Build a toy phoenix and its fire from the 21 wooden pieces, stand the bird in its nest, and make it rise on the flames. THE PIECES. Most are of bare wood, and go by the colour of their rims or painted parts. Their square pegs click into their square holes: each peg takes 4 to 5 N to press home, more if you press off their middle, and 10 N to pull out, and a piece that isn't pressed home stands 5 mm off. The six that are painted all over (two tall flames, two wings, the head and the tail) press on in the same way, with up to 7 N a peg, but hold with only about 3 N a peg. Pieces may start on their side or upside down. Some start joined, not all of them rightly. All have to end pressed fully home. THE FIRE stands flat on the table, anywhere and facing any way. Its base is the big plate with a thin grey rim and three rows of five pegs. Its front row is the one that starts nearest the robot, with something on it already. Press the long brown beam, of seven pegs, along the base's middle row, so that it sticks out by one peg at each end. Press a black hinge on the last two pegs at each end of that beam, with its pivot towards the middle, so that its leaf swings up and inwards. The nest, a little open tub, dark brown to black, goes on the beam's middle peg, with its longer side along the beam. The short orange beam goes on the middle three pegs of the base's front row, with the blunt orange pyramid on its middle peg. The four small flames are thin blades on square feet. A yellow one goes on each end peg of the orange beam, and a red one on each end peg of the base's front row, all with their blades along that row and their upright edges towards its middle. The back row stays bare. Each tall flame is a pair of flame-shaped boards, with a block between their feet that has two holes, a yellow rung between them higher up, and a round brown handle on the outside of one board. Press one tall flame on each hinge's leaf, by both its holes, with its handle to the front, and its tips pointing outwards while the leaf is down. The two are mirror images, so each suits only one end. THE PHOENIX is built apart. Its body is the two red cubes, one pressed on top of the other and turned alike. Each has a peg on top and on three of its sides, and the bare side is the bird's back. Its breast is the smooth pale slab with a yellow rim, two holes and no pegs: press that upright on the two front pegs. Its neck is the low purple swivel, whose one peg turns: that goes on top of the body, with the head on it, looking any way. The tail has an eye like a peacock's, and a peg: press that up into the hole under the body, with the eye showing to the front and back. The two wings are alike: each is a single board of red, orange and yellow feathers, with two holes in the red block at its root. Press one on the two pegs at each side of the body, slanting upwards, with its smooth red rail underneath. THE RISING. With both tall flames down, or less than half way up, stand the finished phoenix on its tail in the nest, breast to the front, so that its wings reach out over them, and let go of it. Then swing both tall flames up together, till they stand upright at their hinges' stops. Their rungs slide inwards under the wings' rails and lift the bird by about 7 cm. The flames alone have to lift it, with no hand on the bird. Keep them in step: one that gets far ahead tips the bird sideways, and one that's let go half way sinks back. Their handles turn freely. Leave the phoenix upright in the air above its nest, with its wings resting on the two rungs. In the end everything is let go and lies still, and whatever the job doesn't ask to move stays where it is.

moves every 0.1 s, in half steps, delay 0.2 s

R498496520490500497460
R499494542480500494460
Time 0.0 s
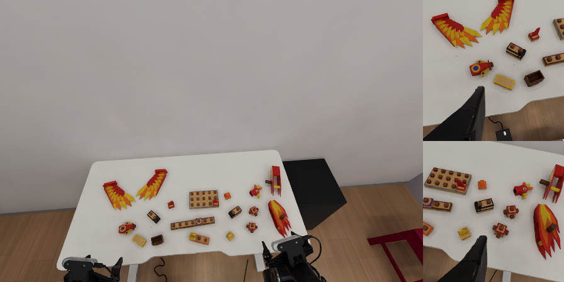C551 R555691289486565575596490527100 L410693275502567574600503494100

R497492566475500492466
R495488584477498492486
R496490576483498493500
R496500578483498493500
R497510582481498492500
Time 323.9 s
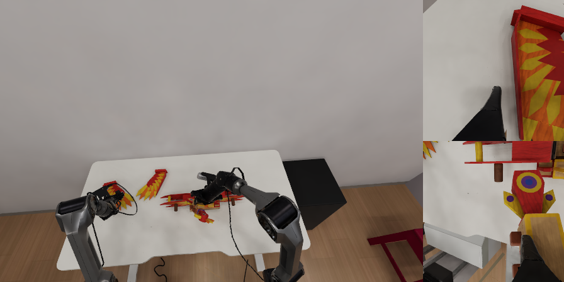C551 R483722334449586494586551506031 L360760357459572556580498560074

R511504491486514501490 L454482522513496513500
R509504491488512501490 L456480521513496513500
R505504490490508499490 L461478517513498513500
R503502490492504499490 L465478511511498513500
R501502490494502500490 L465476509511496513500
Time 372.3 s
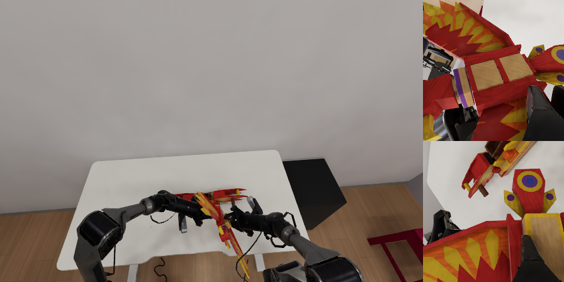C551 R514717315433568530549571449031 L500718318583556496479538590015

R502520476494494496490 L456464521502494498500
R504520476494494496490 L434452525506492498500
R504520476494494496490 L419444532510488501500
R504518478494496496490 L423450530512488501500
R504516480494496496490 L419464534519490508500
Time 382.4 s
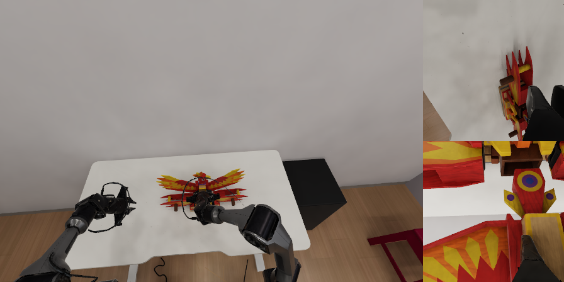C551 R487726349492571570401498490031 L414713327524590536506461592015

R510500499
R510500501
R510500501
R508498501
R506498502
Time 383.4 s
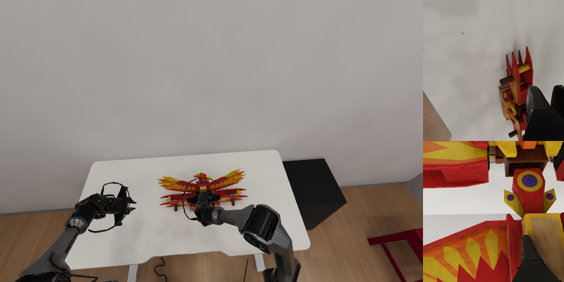C551 R488726349493570571401500490031 L414713327524590536506461592015

R502500502
R502502504
R502508504
R502516504
R502522502
R504526500
R502520498
R502518498
R500518496
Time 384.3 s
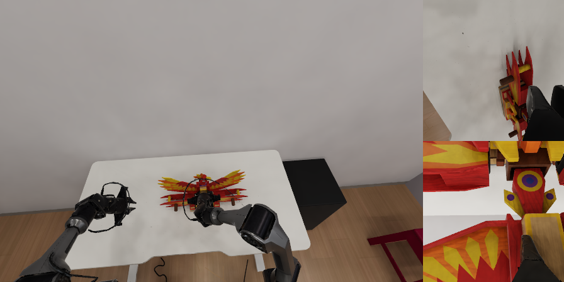C551 R488729349493569572400501490031 L414713327524590536506461592015

R500518496
R500518496
R500518496
R500518496
R498516496
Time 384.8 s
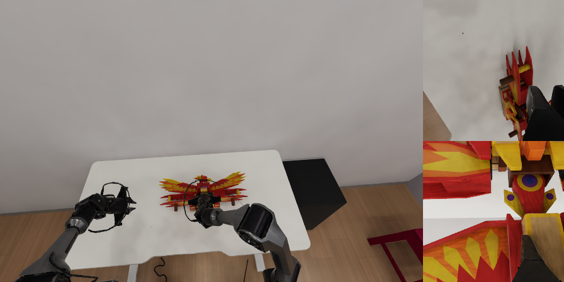C551 R488732349494569572400501491031 L414713327524590536506461592015

R500514498
R500510498
R500508498
R500506498
R500506498
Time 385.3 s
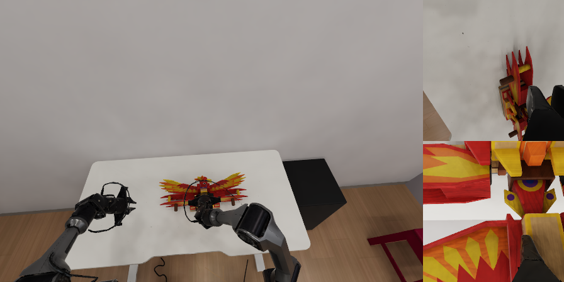C551 R488733349493569572400501490031 L414713327524590536506461592015

R500504498
R500504498
R502504498
hold
hold
hold
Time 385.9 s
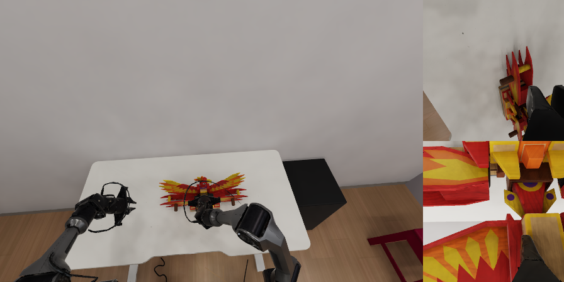C551 R488734349493569572401500490031 L414713327524590536506461592015

R500500500498502500518
R500500500498502500518
R500500500498500500515
hold
hold
hold
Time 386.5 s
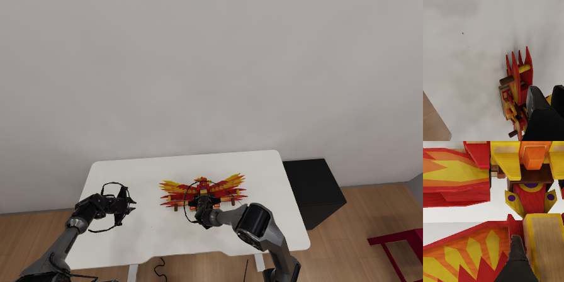C551 R488734349493570571401501490048 L414713327524590536506461592015

hold
hold
hold
hold
hold
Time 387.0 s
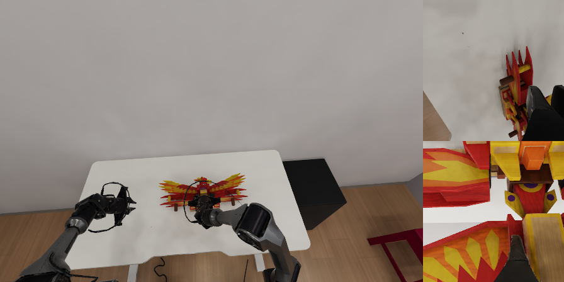C551 R488734349493570571400500490048 L414713327524590536506461592015

hold
hold
R503484484 L515514509504508504524
R505468468498502500500 L528526520507514509524
R510462447494504502500 L544544530515524515511
R518466427490504503500 L552556530519530520500
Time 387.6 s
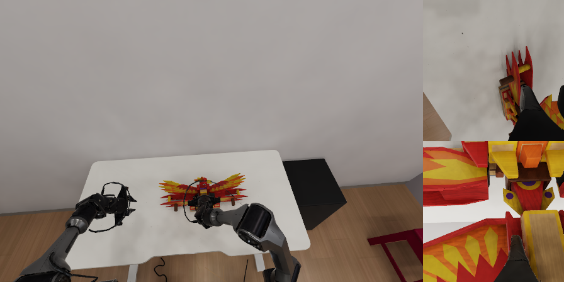C551 R488731348492570571400498491048 L416714329524590537509460591038

R521484443492504501500 L535544519513524515500
R526514454483510507500 L537544517515526515500
R532538456477518512500 L543548515519528520500
R532552452470524520500 L553558514520532522500
R530556450466528523500 L553558512522532524500
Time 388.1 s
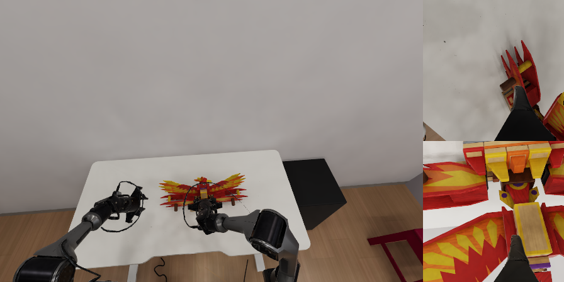C551 R490727338491575566400492495048 L425723334522588542530452583038

R528554454466530525500 L550554508522534526500
R526554456466532525500 L548550504524534526500
R524550456468532526500 L546546498524534528500
R523548458468534526500 L543542495522532528500
R521544458470536524500 L537538493522532530500
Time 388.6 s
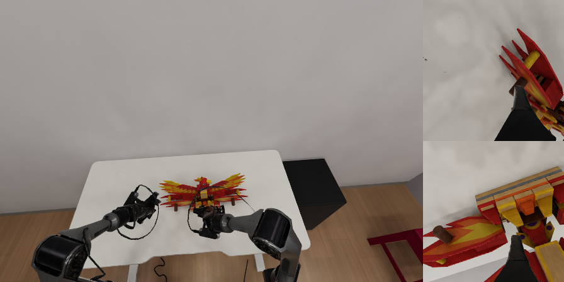C551 R494737329488586550405476519048 L435734336519584550556448565038

R519540459470536524500 L531536490522530530500
R515538459470536524500 L529534488524530530500
R515536461470538524500 L529532486524530530500
R513532463472538524500 L527526486526532530500
R513530465472540524500 L525524486526530530500
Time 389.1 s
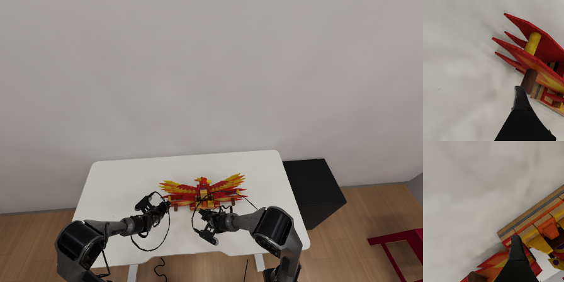C551 R497743323484592536417467545048 L443742334515580558577453544038

R513528467474540524500 L523520486526530530500
R511528469474540522500 L523518488524530530500
R510526471474542522500 L521522494524528530500
R510524475476540520500 L520526500524524530500
R510520479481530515500 L512520499518516522500
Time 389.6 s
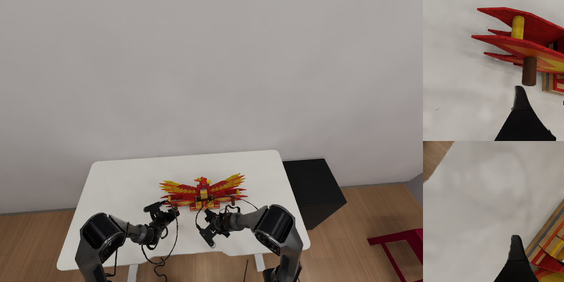C551 R498746318476593527439464570048 L448747333513573567592466519038

R510520481483522511500 L507514507511508511500
R509518483485518507500 L505508514508502505500
R511518485487518507500 L507508517
R511516485488518505500 L505506518
R511516485488516505500 L503506518
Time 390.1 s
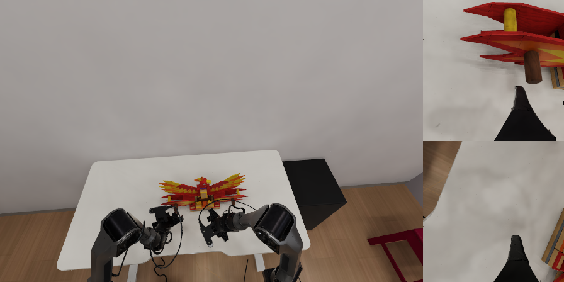C551 R498748317471593524454465582048 L450752334511570571596474511038

R509516485490514503500 L503504514
R509518483485522509500 L501500510
R511520483481530515500 L502498506
R513520485478540518500 L502496506
R511518487478544520500 L502494506
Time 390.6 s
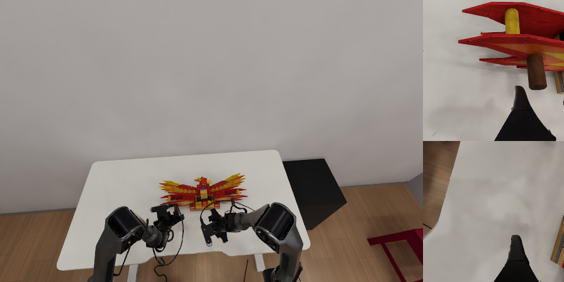C551 R499748316468592522467467589048 L450753335510570571596475511038

R509516487483530513500 L502494504
R509514489489516507500 L502494504
R509512489492506501500 L502496504
R509512487494502500500
R509512487494502498500
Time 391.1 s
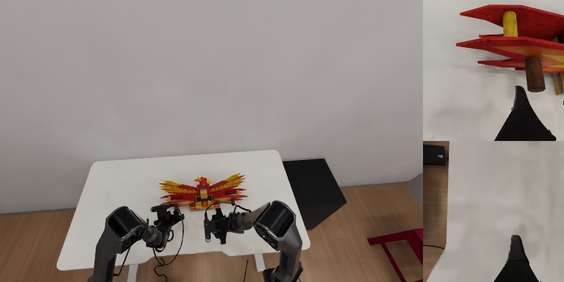C551 R499749316463590522488472595048 L450753336511569572596474510038

R507512487
R507510489
R505508492
R502504496
hold
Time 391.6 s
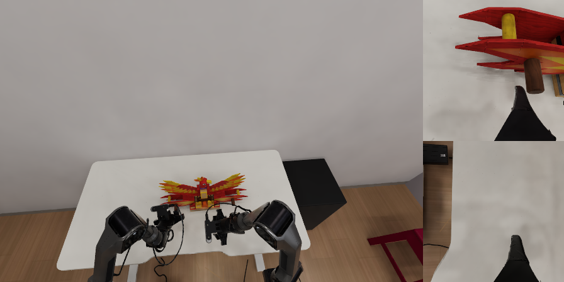C551 R500751315464591520488474596048 L450753336511568572596474510038

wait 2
R500500502495514508500
R502500504491528513500
R506500506488538519500
R507500513486544521500
R509500515488544521500
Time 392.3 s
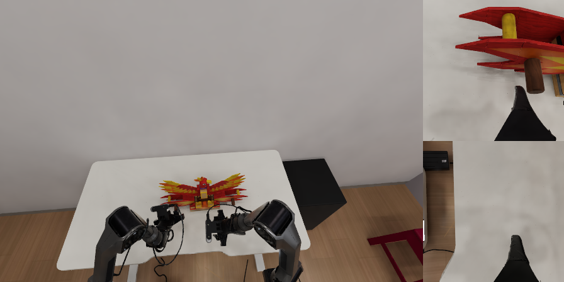C551 R501751314462590520499478597048 L450753336511568572596474510038

R509498519488546521500
R510498521488546521500
R512496523490546521500
R514496525490546521500
R518496526492546521500
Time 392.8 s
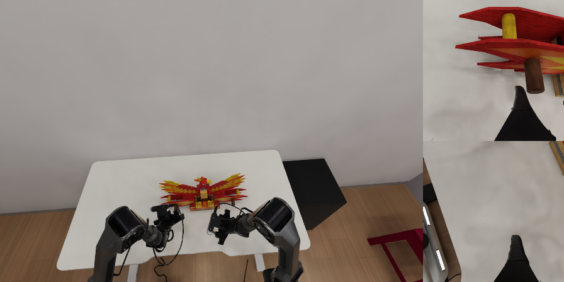C551 R502751317456586526532488594048 L450753336511568572596474510038

R520496528492546521500
R522494530494546522500
R526494532494548520500
R527494534494548520500
R531494535496548520500
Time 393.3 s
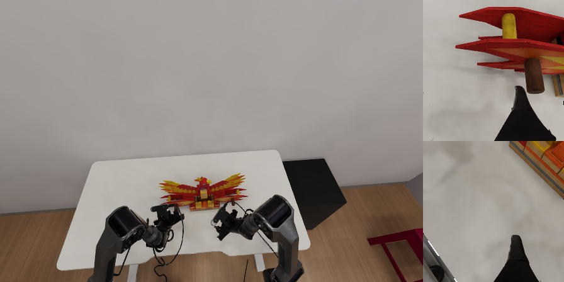C551 R506750322454581536561500579048 L450753336511568572596474510038

R533494535496546520500
R537492535498546520500
R539492537500548520500
R543492538501548518500
R547492538503548518500
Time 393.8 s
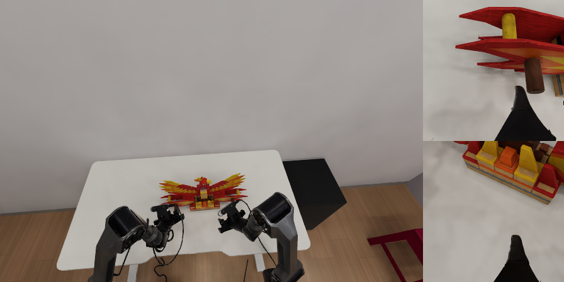C551 R513749328457577548582511555048 L450753336511568572596474510038

R551494538503548518500
R553494538505548518500
R551496536505544514500
R545498534505538512500
R538500531503532510500
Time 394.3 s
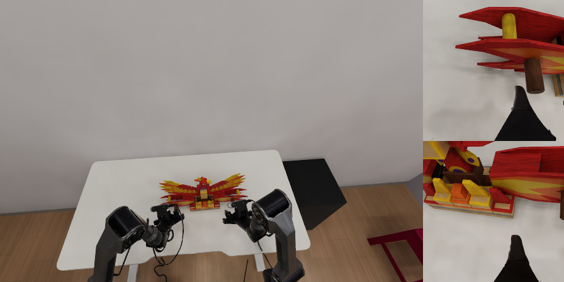C551 R522748336466571562594522526048 L450753336511568572596474510038

R528500522504522506500
R515504519502514504500
R507508519502508502500
R502510520
R498508524
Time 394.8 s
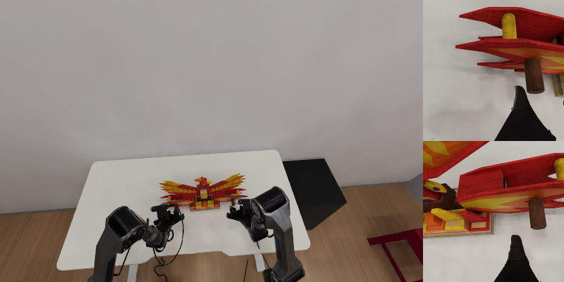C551 R527750339473570566596525512048 L450753336511568572596474510038

R496506526
R496506526504502500500
R496502524
R497498518
R499496514
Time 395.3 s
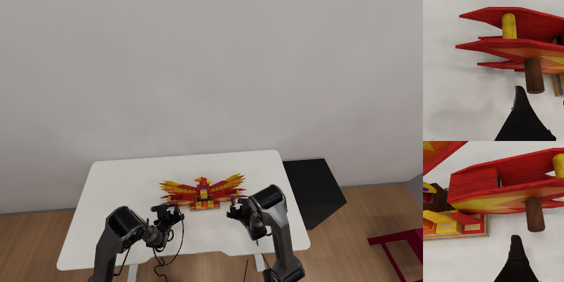C551 R527752341474570567596525511048 L450753336511568572596474510038

R499498512
R499498512
R499496512
R499496508
R500498506
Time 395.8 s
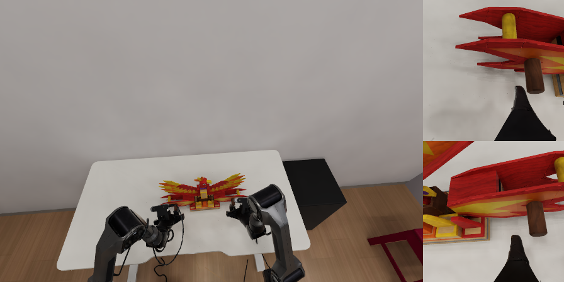C551 R527752342474569567596526511048 L450753336511568572596474510038

hold
hold
hold
hold
hold
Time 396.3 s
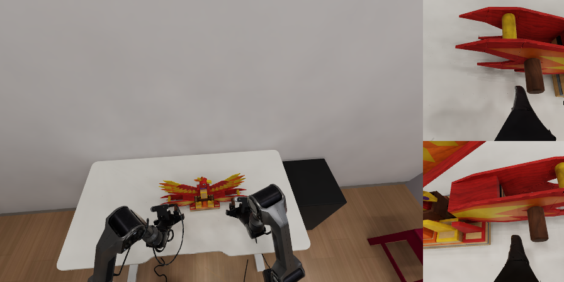C551 R527752343474569568596526511048 L450753336511568572596474510038

R497510510 L501510510
R494520520 L504518520
R492522519500500500500 L506518525
R493522517 L506514525
R493518513 L506512523
R493514513 L506512521
R493514511 L507510519
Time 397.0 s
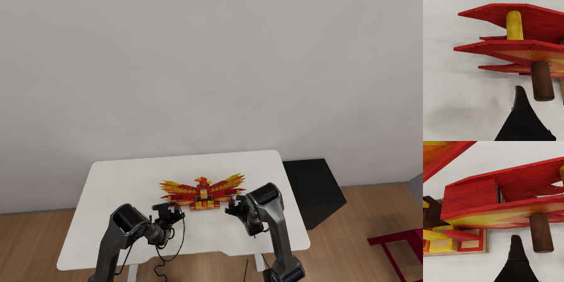C551 R526756347475569568596526509048 L450757340510569572596475511038

R493512507 L507506515
R494512506 L505506514
R493512507 L507506517
R493510507 L505506514
R496508504 L505502510
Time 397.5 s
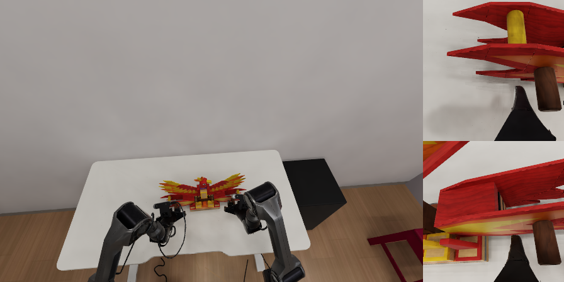C551 R525758350475568569596526509048 L451759342511569572596475510038

R496504498 L504500506
R496504496 L504498504
R496504496 L504498504
R496504496 L504498504
R496502498 L504498502
hold
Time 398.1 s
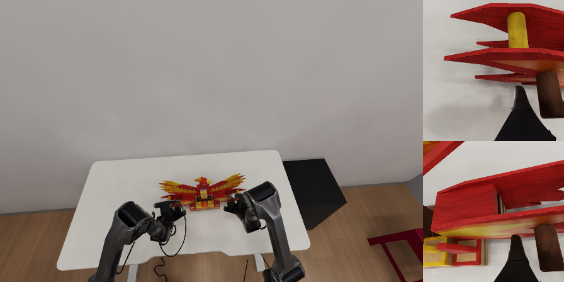C551 R525759350475568569596526509048 L451759343511569572596474510038

hold
hold
hold
hold
R500500500500502500462 L500500500500500500472
R500500500500502500462 L500500500500500500472
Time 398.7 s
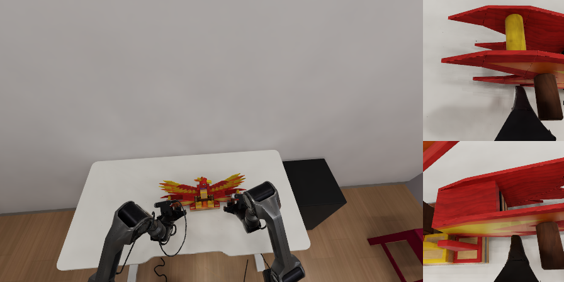C551 R524759350475569568596526510048 L451759343511568572596474510038

R500500500502500500476 L500500500500500500485
R502500500502502500493 L500502500500500500493
R500498500502502500493 L500502500500502500493
R500498500500500500493 L500500500500500500493
hold
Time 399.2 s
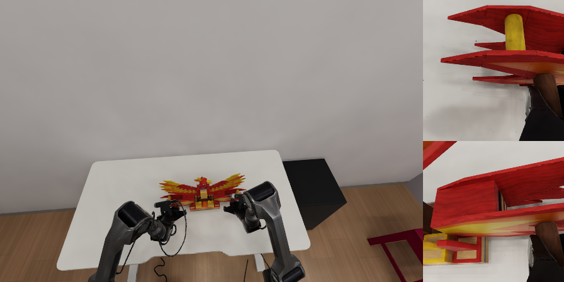C551 R524759350475569568596526510018 L451759344511568572596474510018

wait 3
R500494500500500504490 L500496500
R500490500 L500490500500500498490
R498482500499500508490 L500484500
R498474500499500510490 L502476500500500496490
R496468500501500514490 L502468500500502494490
R494464500501500514490 L504462500503502492490
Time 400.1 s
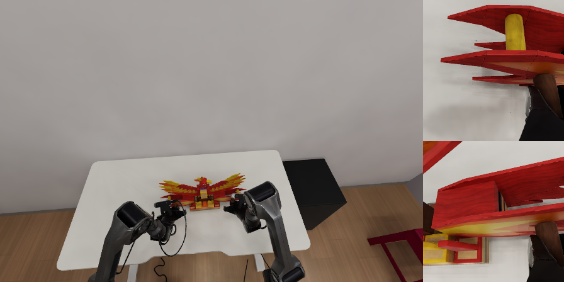C551 R524758350474569568596527510018 L451759343511569572596474511017

R490462499501500516490 L508460501503502492490
R488460499499500516490 L510458501503502492490
R486460499499498518490 L514456501503502492490
R484458497499498518490 L516454501503502492490
R480458496498498520490 L520454502503502492490
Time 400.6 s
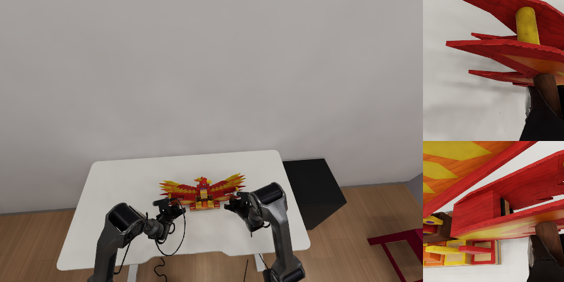C551 R523751350468566568593536509018 L452753344514568572594468511017

R476458496498498520490 L524454502505502492490
R474460496498500520490 L528456500505502492490
R472462496499498518490 L532458503503502492490
R468464495501498518490 L534460503503504492490
R468464497501498518490 L538462503503504492490
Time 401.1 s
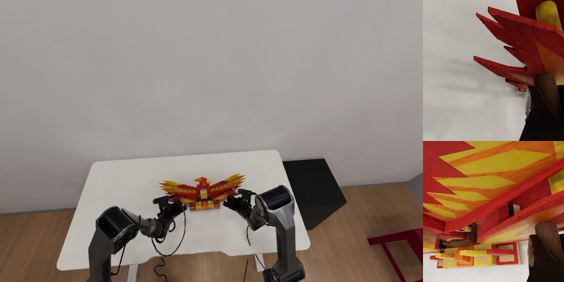C551 R519745349460563567588547508018 L456745344518566573592463511017

R464464497501498518490 L542462503505504492490
R456458498504496520490 L550456506507506491490
R452458498507494519490 L552456506509508491490
R450462500507492519490 L554460506509508491490
R454466500507492517490 L550464506509510493490
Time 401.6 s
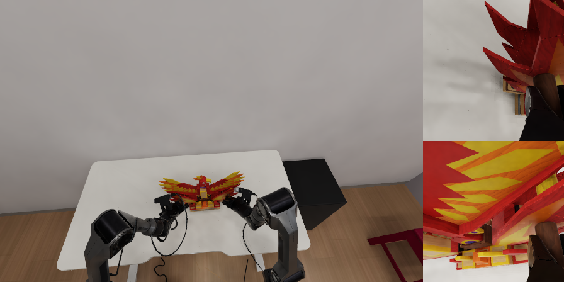C551 R517742349457562566584555502018 L459743344519567572590459515017

R456468500507492515490 L550466506507510493490
R452468500507490515490 L548470506506510494490
R452470498509490513490 L548472506506508494490
R454472498507490513490 L546474504506508494490
R454474498507488511490 L544478504504510496490
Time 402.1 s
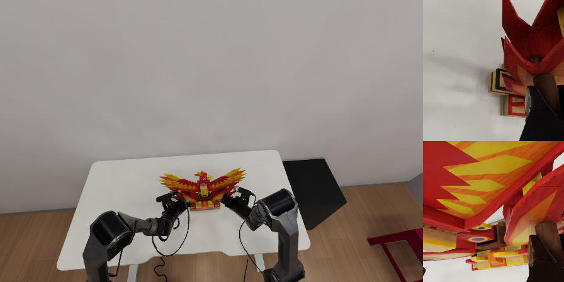C551 R514739348454559567580561501018 L462740345521565573589456514017

R460478499507490509490 L538482503504510498490
R464480499507490507490 L532486503504508498490
R466482499508488505490 L526488500504508500490
R470484500506490504490 L522490500502508500490
R470484500506490504490 L522490500502508500490
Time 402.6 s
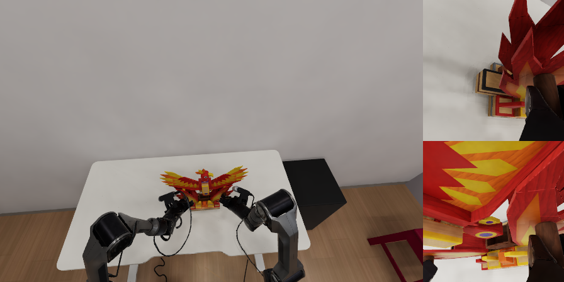C551 R512738348453557567578563501018 L465738345523564574588454513017

R474486500506490502490 L522490500502508500490
R478488500506492502490 L518492499502506500490
R480490500504492502490 L514494497502506502490
R484492501504494500490 L514494497502506502490
R492494499 L510496497
